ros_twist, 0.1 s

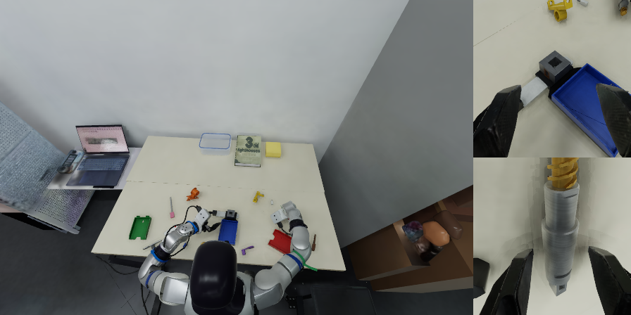R 354 -305 19, 21 -19 -96, 91 40 12, 41. L 295 66 113, 55 -67 -50, -77 -64 -1, 59. Camera -48 -63 1021, 62 3 -79, 2 -100 -2

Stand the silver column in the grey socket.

right_twist: {linear: {x: 0.000, y: 0.000, z: 0.000}, angular: {x: 0.02, y: -0.07, z: 0.01}}
right_gripper: {position: 0.000}
left_twist: {linear: {x: 0.000, y: 0.000, z: 0.000}, angular: {x: 0.00, y: 0.00, z: 0.00}}
left_gripper: {position: 0.060}
